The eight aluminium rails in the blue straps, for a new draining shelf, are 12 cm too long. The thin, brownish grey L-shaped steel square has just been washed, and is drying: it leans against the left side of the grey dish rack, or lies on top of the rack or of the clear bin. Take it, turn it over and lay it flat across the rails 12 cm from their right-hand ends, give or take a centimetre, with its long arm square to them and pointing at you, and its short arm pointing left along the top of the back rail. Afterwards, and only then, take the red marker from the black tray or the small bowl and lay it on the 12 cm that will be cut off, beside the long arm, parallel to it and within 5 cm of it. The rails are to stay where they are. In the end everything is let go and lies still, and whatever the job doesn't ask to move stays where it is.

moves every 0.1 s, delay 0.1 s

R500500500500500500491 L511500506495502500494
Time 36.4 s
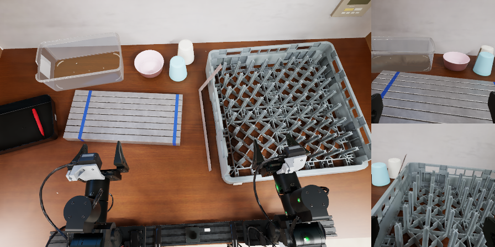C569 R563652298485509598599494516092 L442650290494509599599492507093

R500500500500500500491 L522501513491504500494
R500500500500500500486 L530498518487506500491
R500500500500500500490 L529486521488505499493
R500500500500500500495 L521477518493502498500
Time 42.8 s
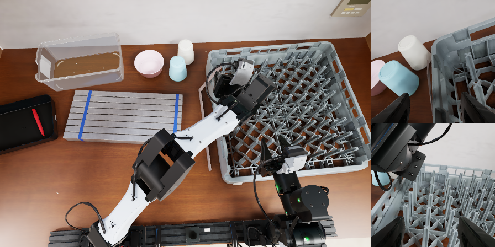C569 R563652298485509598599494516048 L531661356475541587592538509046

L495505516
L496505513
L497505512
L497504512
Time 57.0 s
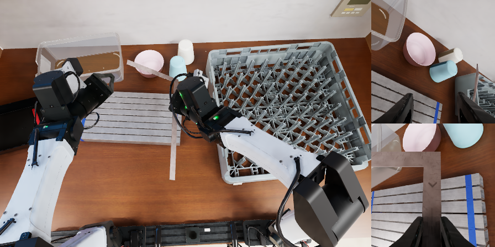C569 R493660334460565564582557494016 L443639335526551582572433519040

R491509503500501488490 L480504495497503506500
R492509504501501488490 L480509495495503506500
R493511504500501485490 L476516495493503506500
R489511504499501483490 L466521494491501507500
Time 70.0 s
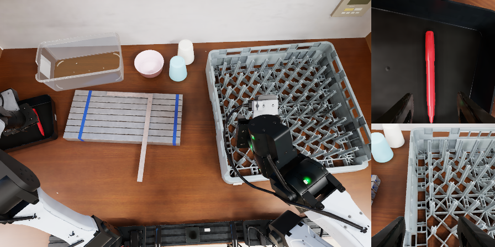C569 R545640309498558581600499503047 L364680323479590539585498552040

R501505497
R500502498
hold
hold
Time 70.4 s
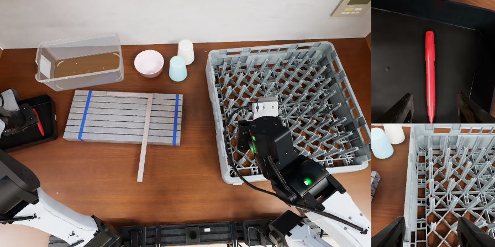C569 R545641308497559581600500504047 L364680323479590539585498552040

hold
L496511504
L493521507
L493521507
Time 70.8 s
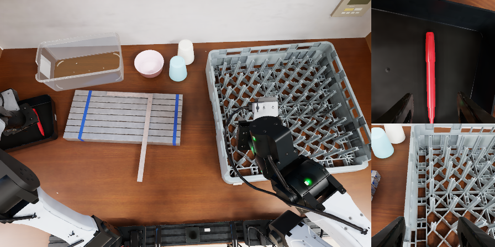C569 R545641308497559580600500504047 L363682324478590539585498552040

L495520505
L494514506
L493512507
L495513505
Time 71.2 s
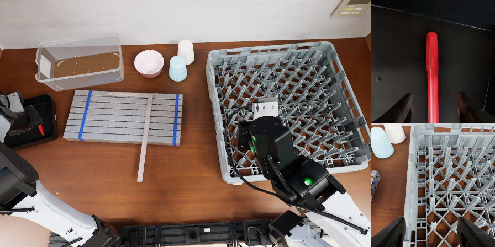C569 R545641308497559580600500504047 L361689325479590538585498552040

L497511504
L497509504
L497507504
L497507503
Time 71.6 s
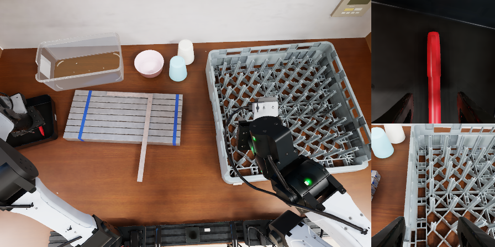C569 R545641308497559580600500504047 L360693326479590538585498552040

L497507503
L498507502
L498504502
L499502501
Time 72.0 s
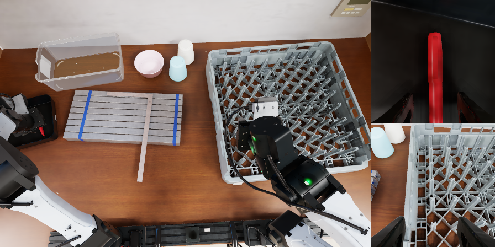C569 R545641308497559580600500504047 L360696327479590538585498552040

hold
hold
hold
hold
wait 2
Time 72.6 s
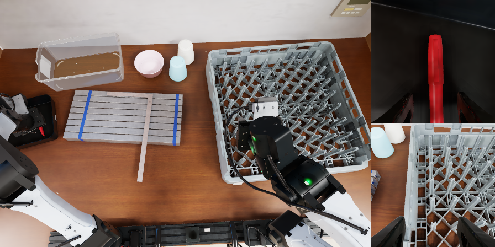C569 R545641308497559580600500504047 L359696327479590539585498552040

hold
L500502500500499500460
L500501500500499500460
L501501499500499499485
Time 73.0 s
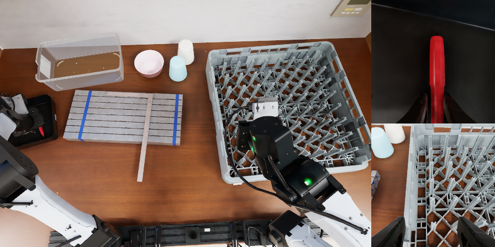C569 R545641308497559580600500504047 L359696327478590539585498553013

L501501499500500499491
L501501499499500499491
L502501500499500499491
hold
hold
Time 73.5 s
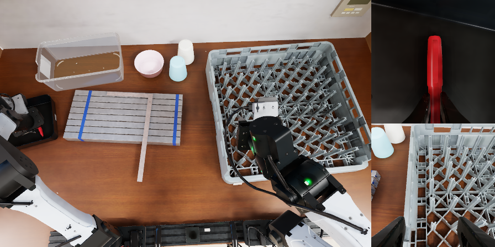C569 R545641308497559580600500504047 L359696327478590538585498553010

hold
hold
L498490501502500502491
L497478503504500503491
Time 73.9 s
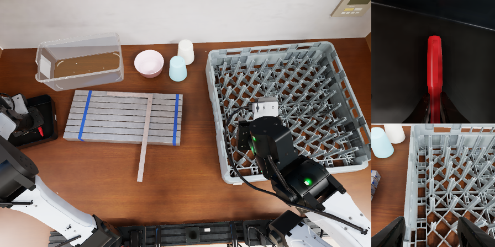C569 R545641308497559580600500504047 L359696327478590538585498553010

L495465505506500505491
L494451507508500507491
L505436508508503507491
L516422508507505507491
L527427508507507506491
L536440511506509506491
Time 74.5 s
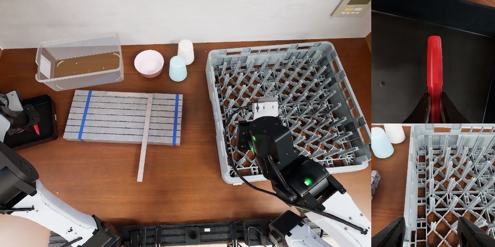C569 R545641308497559580600500504047 L361685327477589539585498552010

L543456509504509504491
L548472501502509502491
L548478498501508502491
L548478497501508502491
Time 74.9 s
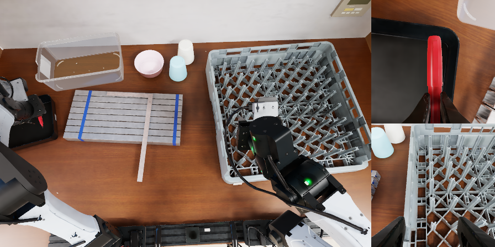C569 R545641308497559580600500504047 L373675330479588544590499544010

L548478499502507502491
L548479498502507502491
L548482497502506502491
L547484496501506502491
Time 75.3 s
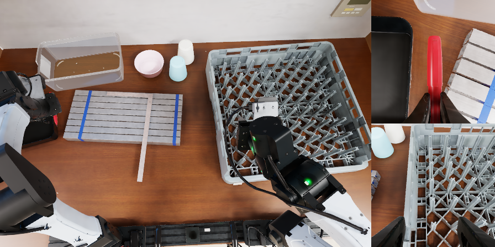C569 R545641308497559580600500504047 L388672331484588545593499536010

L547485496501506501491
L547486496501506501491
L547488495502506501491
L547490495502506501491
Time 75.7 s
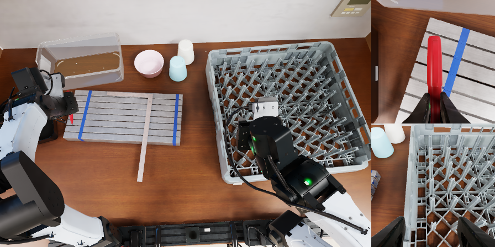C569 R545641308497559580600500504047 L404670332488589544596499528010

L546490495502506501491
L545491496502505502491
L545491496502505502491
L544493495502505501491
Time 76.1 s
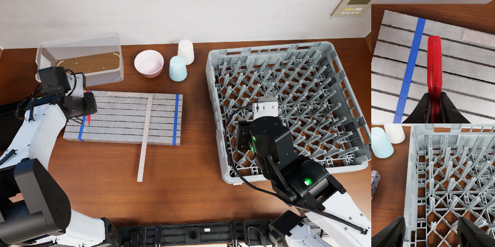C569 R545641308497559580600500504047 L419671332491589544598499520010

L543493495502505501491
L543494494503505501491
L543495495503505501491
L543496495503505501491
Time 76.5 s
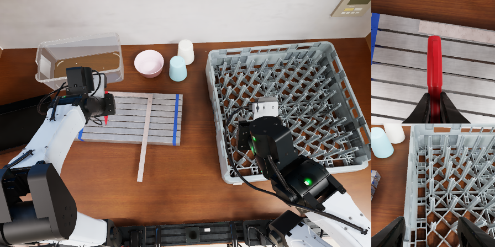C569 R545641308497559580600500504047 L434672332495590543599500512010

L542497496503505500491
L542498495503505500491
L541501495502505500491
L541505494501505500491
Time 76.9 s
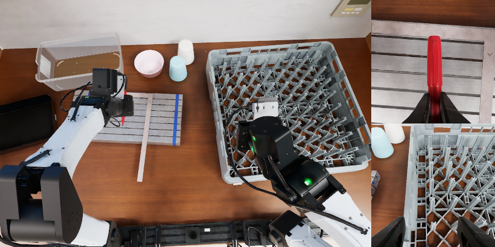C569 R545641308497559580600500504047 L449673332499590544600499505010

L540509494501505500491
L539516494500504501491
L535520492
L529521491498501501491
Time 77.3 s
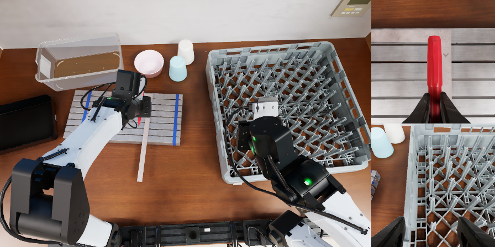C569 R545641308497559580600500504047 L463675333502589545600499497010

L516514492
L510513493
L509513494
L511516492
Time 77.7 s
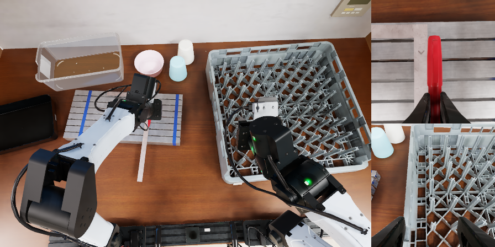C569 R545641308497559580600500504047 L470679332503589545600499497010

L509516491
L506513492
L504511492
L503511492
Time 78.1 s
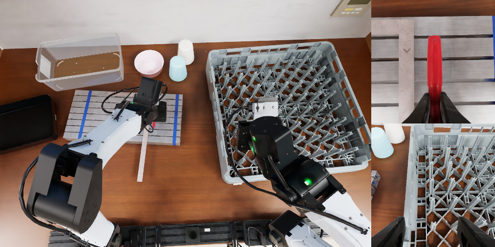C569 R545641308497559580600500504047 L473682332503590544600499497010

L502513491
L501514492
L500511492
L500508492
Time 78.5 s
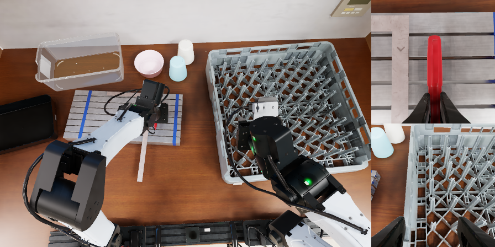C569 R545641308497559580600500504047 L474685332502590544600499497010

L500505492
L500504493
L500504493
L500504493
L500503494
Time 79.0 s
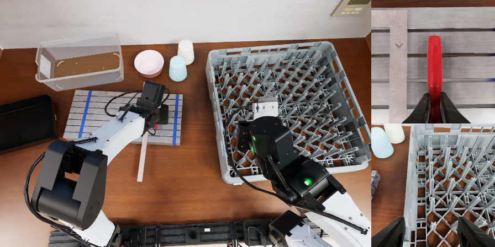C569 R545641308497559580600500504047 L474686331502590544600499497010

L500499497
L500497500
L500496501
L500496501
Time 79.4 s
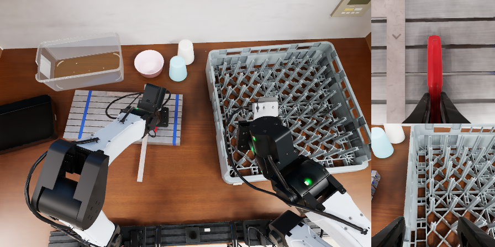C569 R545641308497559580600500504047 L474688329501590543600500497010

L501496500
L501496501
L501496501
L500496501
L500496501
L500496501
L500498501
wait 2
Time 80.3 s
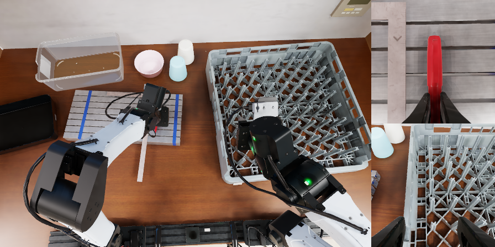C569 R545641308497559580600500504047 L474687330501590544600500497010

hold
L501502501
L503505501
L503506501
L502507499
L501508498
L501508498
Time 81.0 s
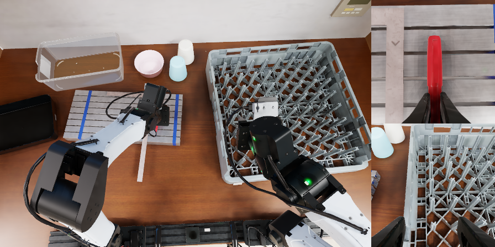C569 R545641308497559580600500504047 L475686331502589546600499497010

L501508498
L500508498
L500508498
L499508498
L499507498
L500506498
L500503499
L500502499
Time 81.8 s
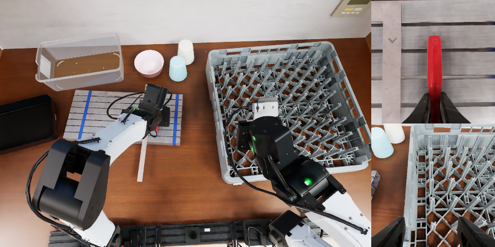C569 R545641308497559580600500504047 L475688330502590544600500497010

hold
L500500500500500500523
L500500500500500500523
L499500500500500500517
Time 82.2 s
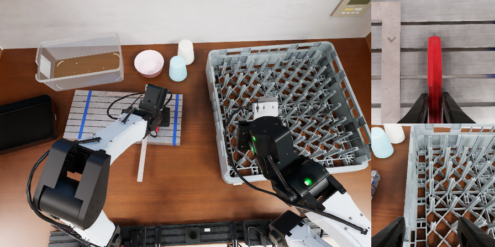C569 R545641308497559580600500504047 L475688330502590544600500497023

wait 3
L501490502502501499500
L501480504505501498500
L502465506509500497500
L503450509513500495500
L502436503508501497500
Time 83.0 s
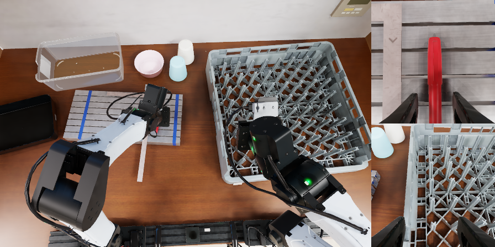C569 R545641308497559580600500504047 L475685330502589546600499497032

L500431494501501500500
L501432492499500500500
L505429496503500499500
L505444501506500498500
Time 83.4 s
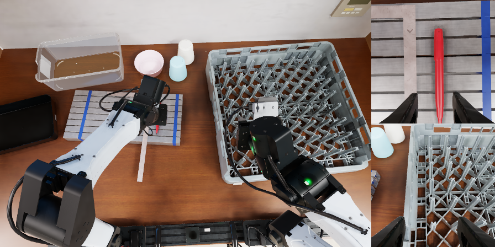C569 R545641308497559580600500504047 L474672324500592539600502496032

L505460507508500497500
L503472508507499497500
L502476507506499498500
L502476507506500498500
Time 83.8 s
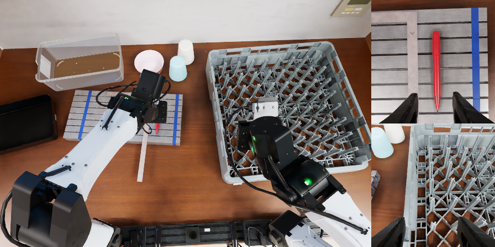C569 R545641308497559580600500504047 L474666324500592539600502496032

L503476507506500498500
L503478506506500498500
L502484504504500498500
L501492502
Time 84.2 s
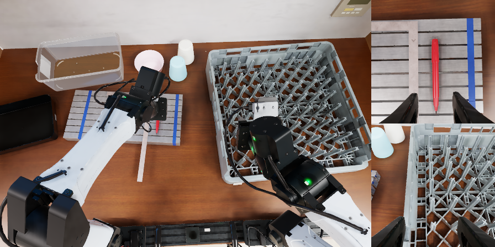C569 R545641308497559580600500504047 L475662325501590543600500497032

hold
hold
hold
hold
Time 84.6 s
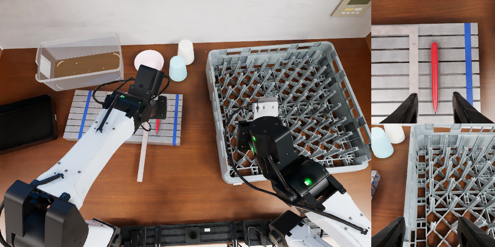C569 R545641308497559580600500504047 L475660325501590544600500497032

hold
hold
hold
hold
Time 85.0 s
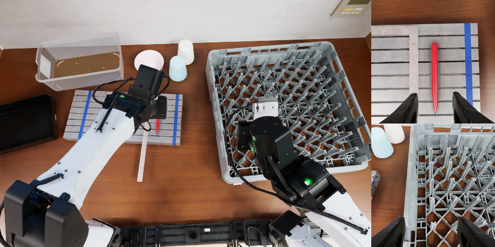C569 R545641308497559580600500504047 L475660325501590544600500497032

hold
hold
hold
hold
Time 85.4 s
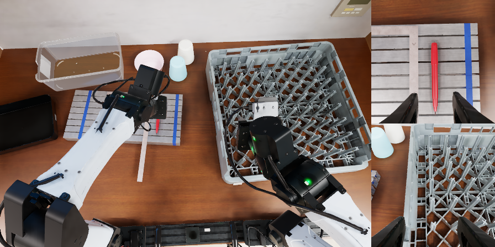C569 R545641308497559580600500504047 L475660325501590544600500497032

hold
hold
hold
hold
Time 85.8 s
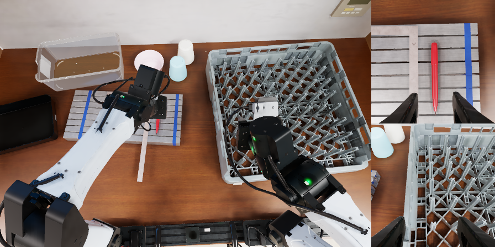C569 R545641308497559580600500504047 L475660325501590544600500497032

done
